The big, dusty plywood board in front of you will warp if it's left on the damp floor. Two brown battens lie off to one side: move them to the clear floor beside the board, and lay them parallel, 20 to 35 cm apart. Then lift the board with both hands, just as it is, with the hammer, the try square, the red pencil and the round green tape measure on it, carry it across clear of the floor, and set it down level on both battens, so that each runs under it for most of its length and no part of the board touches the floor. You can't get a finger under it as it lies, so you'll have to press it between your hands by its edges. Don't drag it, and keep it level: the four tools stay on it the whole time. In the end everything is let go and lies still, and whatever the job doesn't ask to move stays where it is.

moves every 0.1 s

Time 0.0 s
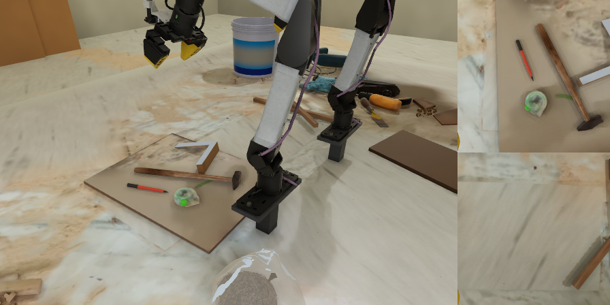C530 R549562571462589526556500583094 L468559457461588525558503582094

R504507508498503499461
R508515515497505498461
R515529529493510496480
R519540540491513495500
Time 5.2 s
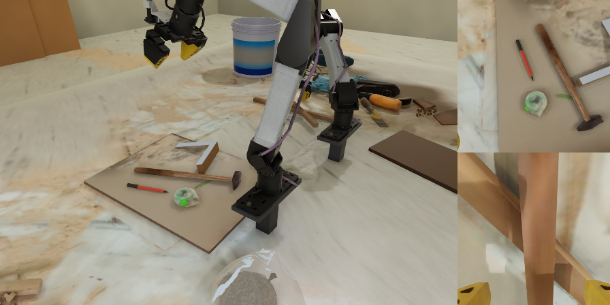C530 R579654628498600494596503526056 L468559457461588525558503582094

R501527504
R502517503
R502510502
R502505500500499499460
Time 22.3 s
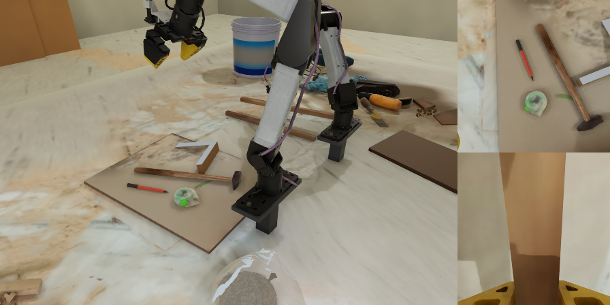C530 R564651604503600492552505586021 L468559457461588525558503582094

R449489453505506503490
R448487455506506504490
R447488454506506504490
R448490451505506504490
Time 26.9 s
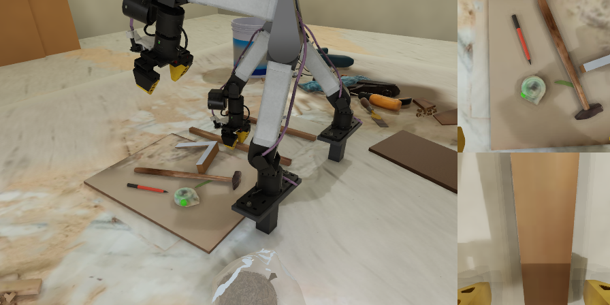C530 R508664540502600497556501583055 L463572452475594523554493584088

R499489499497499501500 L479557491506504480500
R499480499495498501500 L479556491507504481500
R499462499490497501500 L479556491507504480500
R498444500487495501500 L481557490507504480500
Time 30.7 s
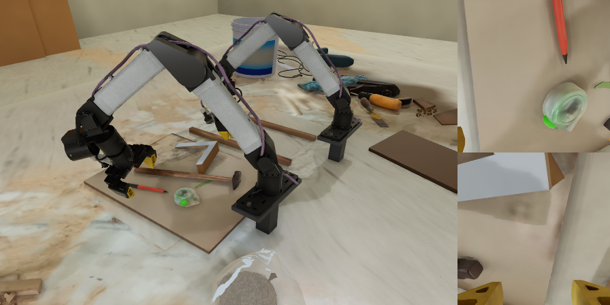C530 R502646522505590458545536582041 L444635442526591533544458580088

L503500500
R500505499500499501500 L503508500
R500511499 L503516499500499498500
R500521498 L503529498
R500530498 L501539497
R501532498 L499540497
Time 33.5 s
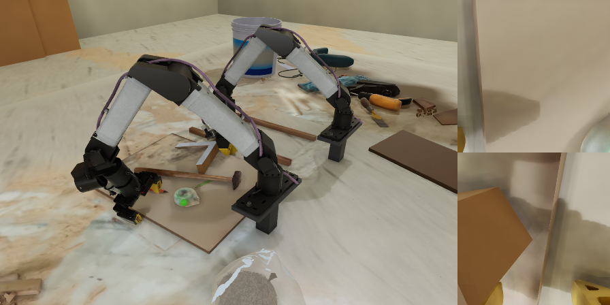C530 R502663522506590457545536582041 L447655441529590534542457580087

R501505498503501499500 L492499508498501507500
R497504494503501499500 L492499509499500506500
R493504491503501500500 L493498512499500506500
R491504489 L496498515500501505500
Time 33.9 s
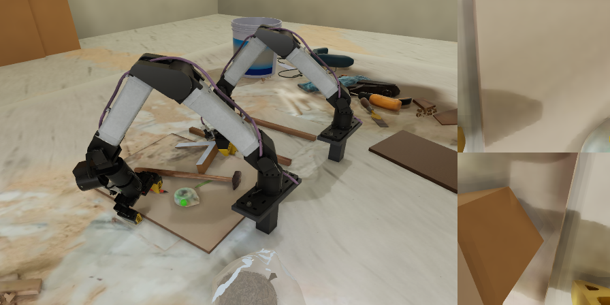C530 R501663521506591458545535582041 L447656441527591533542458580087

R491504489 L499498517500501504500
R491504492501501502500 L502498517502501502500
R491504492500501503500 L505498516503500501500
R490504492499500503500 L508499515503500499500
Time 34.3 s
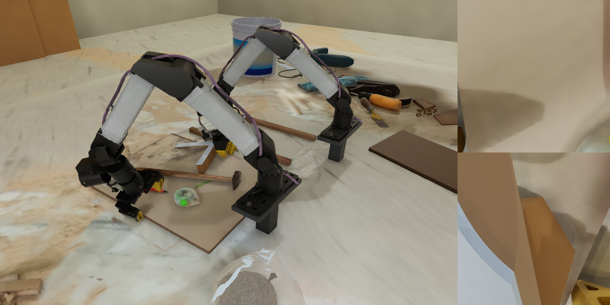C530 R499663519505591458544535582041 L447656444526591533543458580087

R490505490499500504500 L511500515504500497500
R485504485498499505500 L517500518504500495500
R482504481496498507500 L524501522505500492500
R472497470493497511500 L536497531508500487500
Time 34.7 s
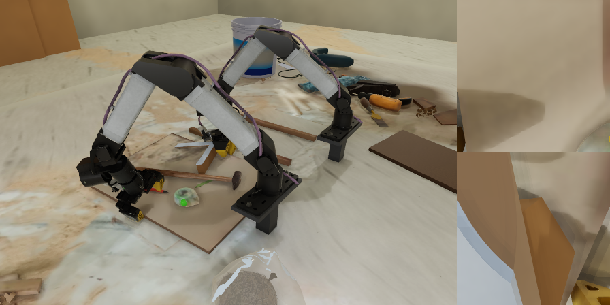C530 R499663519505591459545535582041 L447656444525591534543459580087

R462491459490495515500 L549493539511500482500
R452482447486494520500 L562487546514500476500
R443473435482491525500 L574481553517500470500
R434463424477489530500 L583475558519499465500
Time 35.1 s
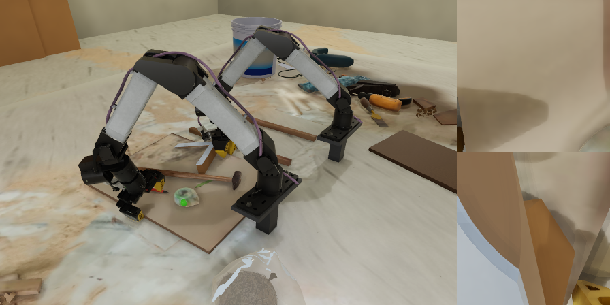C530 R499663519507592461546532583042 L447656444522592532544461581088

R425454413473487535500 L593469564521499460500
R423449411471487536500 L593466565522498459500
R421444409469486538500 L594463566523497458500
R420436408468486540500 L592458566524497458500
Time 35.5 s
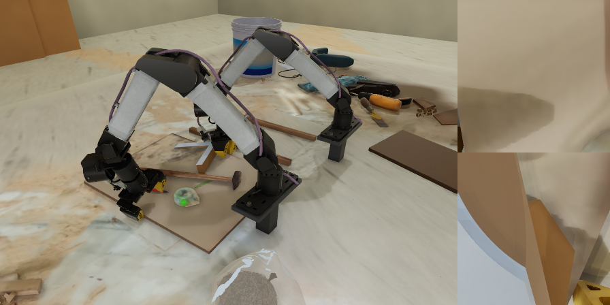C530 R499663519508593463547529584042 L448656444521593530545463581089

R418428407467485541500 L590454567524497459500
R415416405466485543500 L588449568524497460500
R413405404465485545500 L586444569525497461500
R411393402464484547500 L584441570525497461500
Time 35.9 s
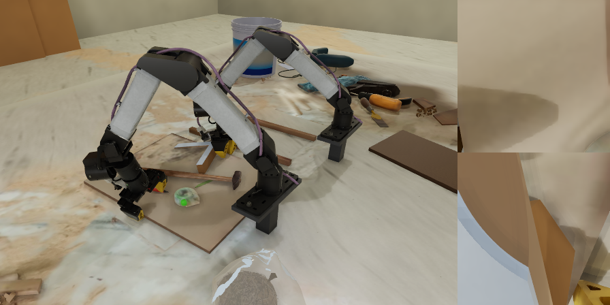C530 R499663519509593464547528584043 L448656444520594528546466582089

R410382401463484549500 L582437570525497462500
R410374401463484550500 L581436571524498464500
R410367401463484551500 L582435571523498465500
R412364405464484551500 L584436571522499466500
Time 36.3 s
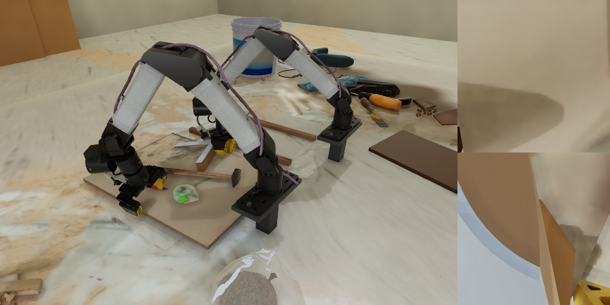C530 R499661519510593464547527584043 L448653445517595525547470583089

R414363408464484551500 L586438572522499467500
R413369408464484552500 L586443570523499465500
R411375408464484552500 L586449569525499464500
R408380408464484553500 L585454569527499462500
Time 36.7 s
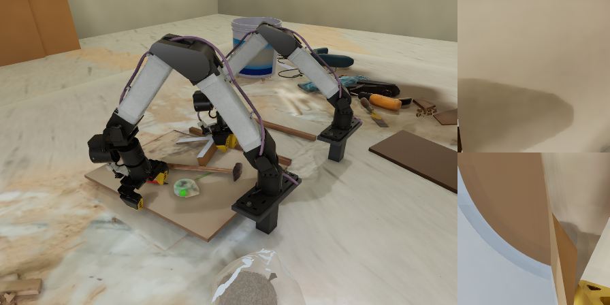C530 R501657519512593464548526584043 L448649446514597521548475584089

R407383408464485554500 L585455568527499462500
R407383408464485554500 L585455568527499462500
R407383408464485554500 L585454568527499462500
R407384408464485554500 L585454568527499462500
R407384408464485554500 L585455568527499462500
R406399406464484554500 L587465569526499460500
R405415404464484555500 L588475569526499458500
R407427403464484553500 L587480570525499459500
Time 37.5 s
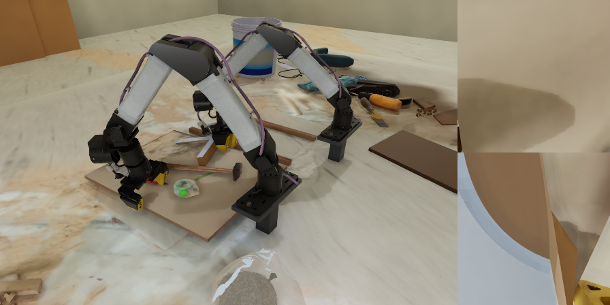C530 R500657519511593465547526584043 L448651446514597520548475584089

R410438401464484551500 L585483570525499459500
R411438399464484549500 L585481571526499459500
R412438396463484549500 L582478571526499460500
R413436397463484548500 L585476570526499460500
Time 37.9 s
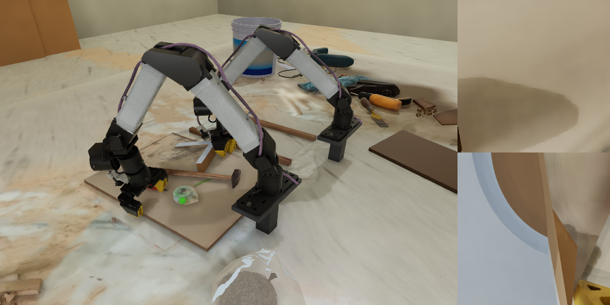C530 R499662519508594467546526585043 L447657446515597519548476584089

R413433398464484547500 L589475569526499459500
R415436400465484545500 L593473569526499458500
R415442402466484544500 L595475568526499458500
R420451408468485541500 L593480565524499459500
R425460414471486538500 L589484562523499461500
R436471429476488532500 L578489552520499466500
R447482445481491526500 L567494543516499470500
R459489458485493520500 L554497534513499475500
R471495471489495514500 L542500524510500481500
R481498480492496509500 L534502517507500484500
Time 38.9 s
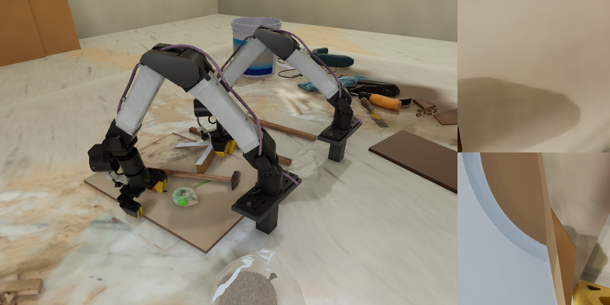C530 R499663519508594467546526585042 L447657446515597518548477585089

R492502490495497504500 L523503509504500489500
R500501498498498501500 L512502502501500493500
R509501506500499498500 L501501494499499498500
R510490511500499500500 L495495488
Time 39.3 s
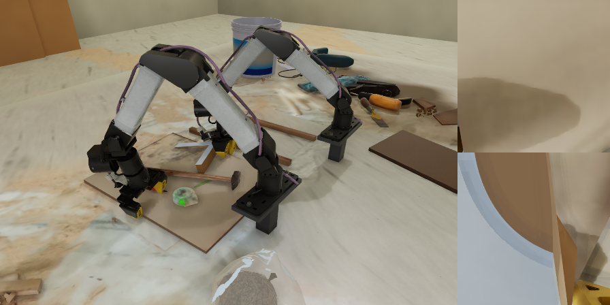C530 R499663519509594467544526586041 L447657445516597518548476584088

R512478516500500501500 L490488483
R511468515499500502500 L490477486501500498500
R506459511499500504500 L492469492503500498500
R499446504497499506500 L499453499506501496500
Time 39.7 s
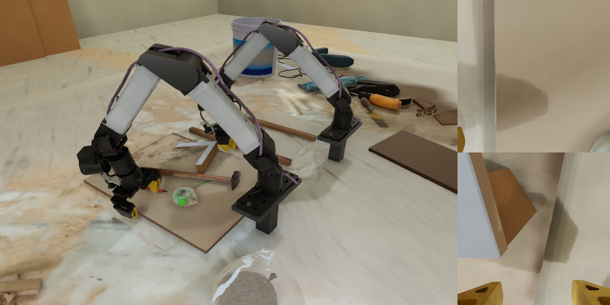C530 R502658523509593466545527585041 L444654441519596519546474585088

R500438500496499506500 L500436503509501495500
R501439499495500505500 L498423502509500496500
R499442501496500506500 L497418502509500497500
R497469500497500505500 L503433503508500496500
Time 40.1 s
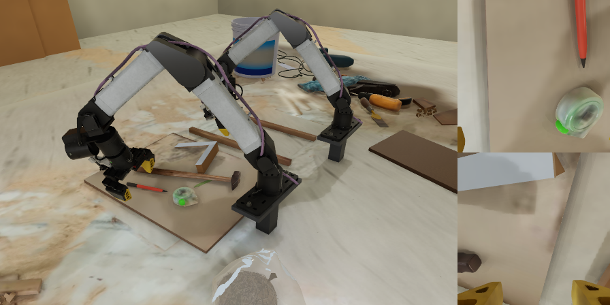C530 R502643522505592462542533584041 L442637441523593527544465583088

R497494499498500504500 L508450504508501495500
R498513500 L511478503505501495500
R499523501 L508497502503501498500
R500521501 L503512502
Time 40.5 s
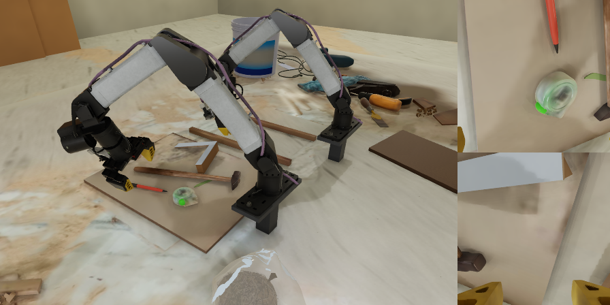C530 R501643522503591460541535584041 L444629442528590533542458580088

R500515502 L501523501
R497506502 L497519501
R497502502 L495513500
R499502502 L494505500
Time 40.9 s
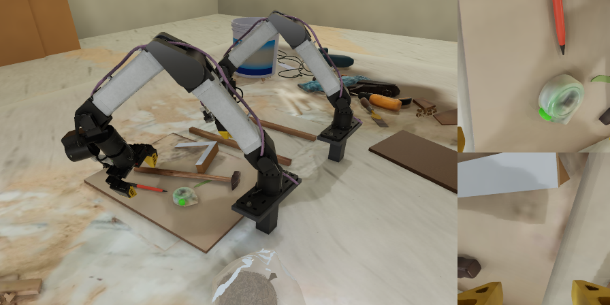C530 R501646522503592460541536584041 L445634442529590533542457580088

R499502502 L495502501
R500502502 L497501500
R500502502 L497501500
R500502502 L498501500
R500502502 L498501500
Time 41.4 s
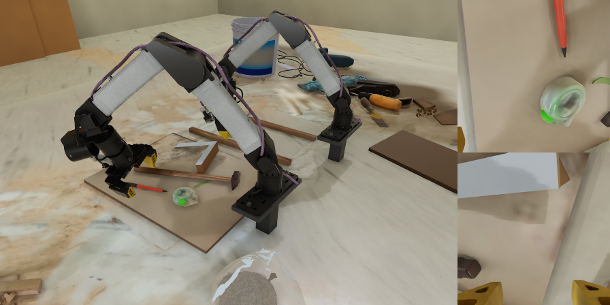C530 R501646522503592460541536584041 L445634442528590533543457580088

R500502502 L498501500
R500502502 L498501501
L498501501
hold
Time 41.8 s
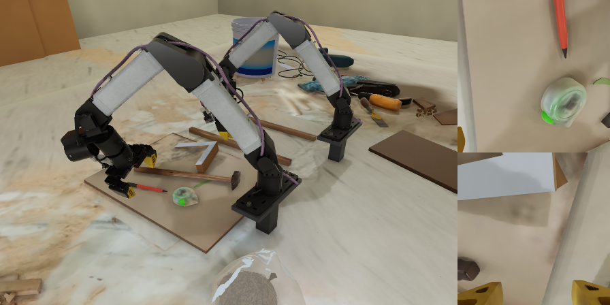C530 R501646522502592460541536584041 L445634442528590533543457580088

hold
hold
hold
hold
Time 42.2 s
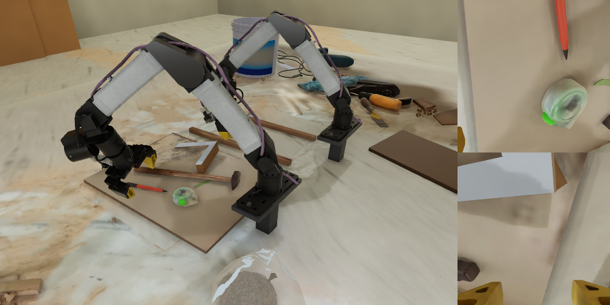C530 R501646522502592460541536584041 L444635442527590533543458580088

hold
hold
R500505500499501500500 L499507500
R500510500499502500500 L498515501500501501500
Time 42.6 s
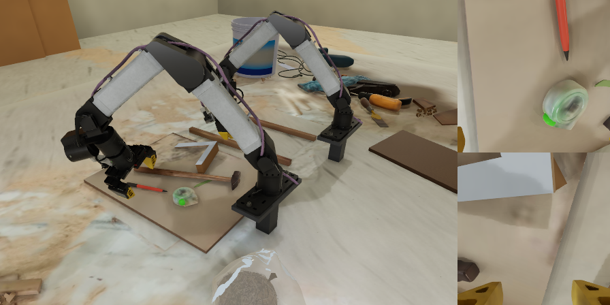C530 R501647522501591460541536584041 L444635442527590533544458580088

R500520500 L497528502
R499529500 L496539503
R499532500 L495541502
R499531500 L494538502
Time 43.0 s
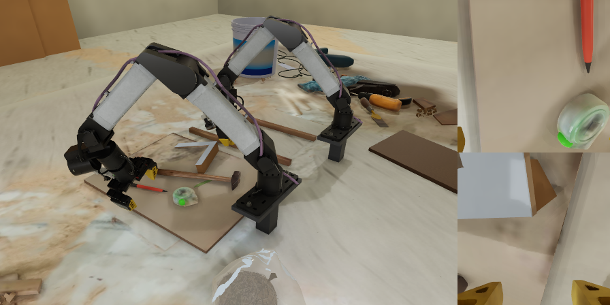C530 R501653522502591459542536583041 L444645442528590533543457580088

R498522501 L493528501
R497517501 L494522502
R497515501 L496518502
R498516500 L498517501
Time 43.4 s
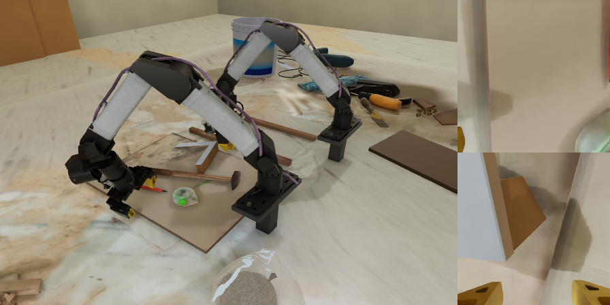C530 R501659523501591459541537583041 L442652442526591533544458580088

R501517500 L500517501
R503517501501501498500 L502516500
R505515501502501497500 L503514500499501499500
R505514502502501497500 L503513499
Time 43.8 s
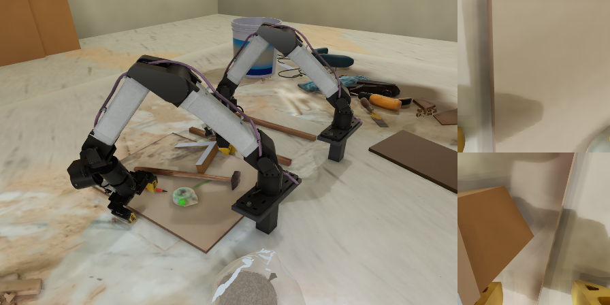C530 R501663522501591459541537583041 L443656442526591533544458580088

R506513503503501497500 L502512498
R507513504503500497500 L503514498498501499500
R507513504503500497500 L503513498
R506513504503501497500 L503513498
R507513504503501497500 L503513498
R507513503503500497500 L503513498
R507513503503500497500 L503513498
R507513503503500496500 L503513498
R507513503503500497500 L503513498
R507513504503500497500 L503513498
R507512503504501496500 L502512496497501498500
R507511503504501496500 L502510493495501497500
R502509500504501497500 L501508496496501499500
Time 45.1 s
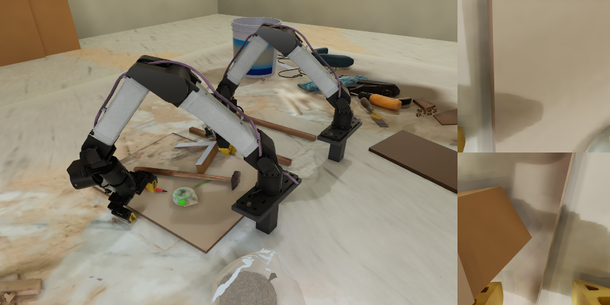C530 R501663522501591459542537583041 L443656442527591533544458580087

R498507496503501497500 L501505499496500500500
R495507493503500498500 L502502503496500501500
R492507491503500498500 L503500506496500502500
R490507489503500499500 L506500509497501501500
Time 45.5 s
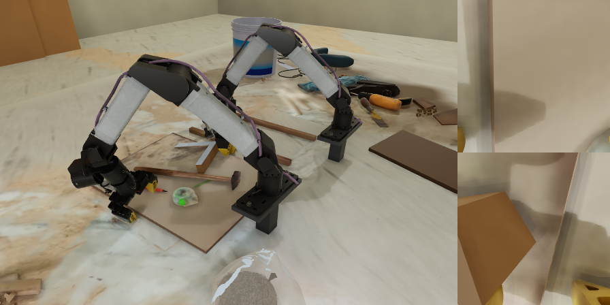C530 R500663522502592460543536583041 L443656442525591532543459580087

R490507487 L509500511
R491507488501500500500 L510500511500501498500
R490506489500499501500 L511500510501500497500
R490506489 L513501510502500495500
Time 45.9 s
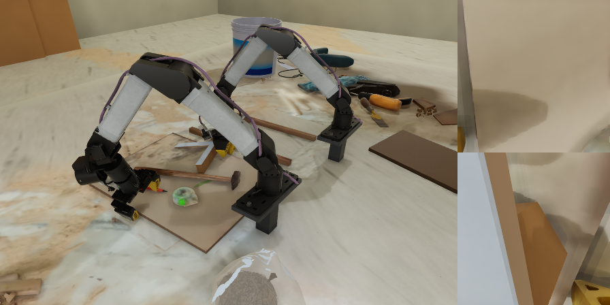C530 R499663520501592460542535583041 L444656444525591532544460580087

R489507488499499502500 L516502512502500494500
R487507484498498504500 L523502515503500492500
R484506479497497505500 L529503518504501490500
R500500500500500500500 L500500500500500500500
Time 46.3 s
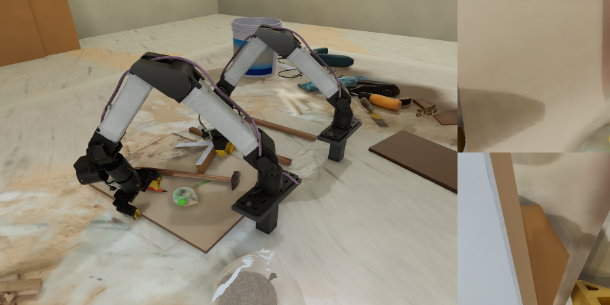C530 R498663520502592460543535583041 L445656445526591533544459580087

L500500500
hold
R498501497
R497505494501498502500 L506503501499501497500
R495509491501496503500 L511506502497502495500
R494508490501496505500 L515507504498502494500
R492506488501495507500 L518507505499502493500
R488505484500494510500 L525507509500502490500
